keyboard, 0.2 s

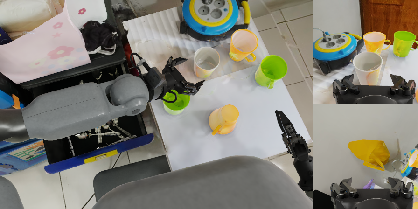R 305 727 194, -41 -15 90, 27 92 28, 88. L 120 881 373, 67 55 50, 60 0 -80, 89. Camera 982, 0 96 28, 100 0 0

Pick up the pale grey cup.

L> a2 f4 w6 q1
